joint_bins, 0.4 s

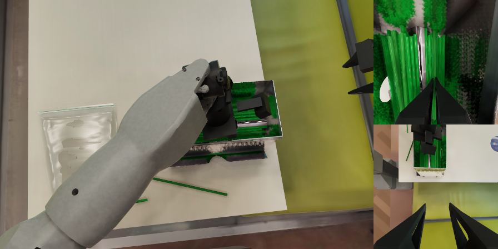R joints -25 -59 30 106 2 -26 77, 529 -266 254, 9 44 -89, 100 -1 9, 48. L joints 33 21 -54 -88 -33 49 90, 488 -43 91, -22 -26 -94, -98 2 22, 4. Camera 305 96 844, 27 -8 -96, -10 -99 5

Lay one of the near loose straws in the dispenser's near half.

128 128 128 128 128 128 128 142 129 128 127 130 129 127 128 62
